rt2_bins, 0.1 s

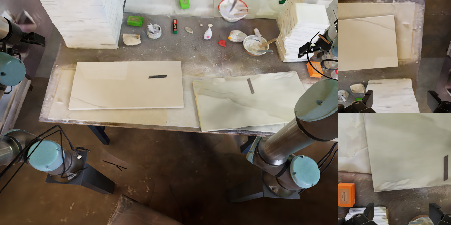R 533 -604 234, 19 6 -98, -9 99 4, 88. L 376 563 406, 47 2 -88, 0 100 2, 88. Camera -198 11 1064, 43 2 -90, 6 -100 1

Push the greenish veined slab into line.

0 138 133 106 126 134 131 0 128 128 128 128 128 128 0
